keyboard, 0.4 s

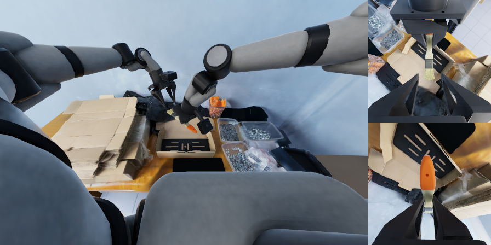R -4 314 316, -22 95 24, -76 -1 -65, 18. L -68 267 386, 37 84 -41, -75 0 -67, 50. Base. Camera 514, 0 72 70, 100 0 0

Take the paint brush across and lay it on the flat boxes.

R> r2 x18 L> x1
